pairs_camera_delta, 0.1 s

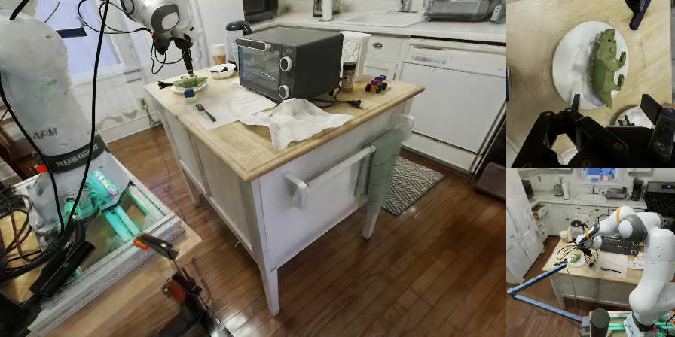R -282 -452 1091, -4 44 90, -24 -88 42, 84. Camera 377, -11 -79 -60

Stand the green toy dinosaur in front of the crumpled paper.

position x=-1 y=-3 z=+4 rotation rx=-0.2 ry=-0.4 rz=-0.5
